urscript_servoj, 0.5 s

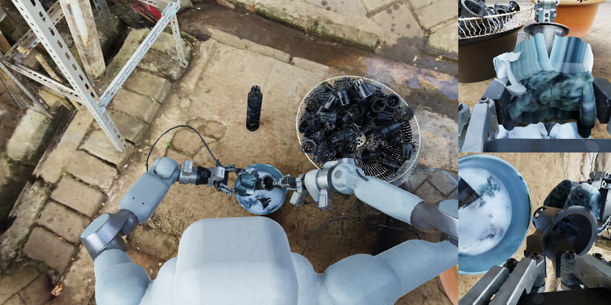R joints -11 28 -66 90 -57 29 10, 389 -136 211, 17 75 -64, 5 65 76, 7. L joints 31 -66 30 -50 -35 -29 67, 401 -64 211, -13 -98 -18, -99 13 0, 64. Camera -4 2 1545, 36 0 -93, -4 -100 -2
servoj([-0.2007, 0.4857, -1.1600, 1.5784, -0.9961, 0.4999, 0.1781]) # right
rq_move(237) # right
servoj([0.5350, -1.1512, 0.5286, -0.8660, -0.6151, -0.5118, 1.1702]) # left
rq_move(94) # left

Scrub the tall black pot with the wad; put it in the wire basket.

servoj([-0.2170, 0.5346, -1.1612, 1.5361, -1.0036, 0.4811, 0.1978]) # right
rq_move(254) # right
servoj([0.5607, -1.0992, 0.4895, -1.0267, -0.5762, -0.3957, 1.1221]) # left
rq_move(119) # left
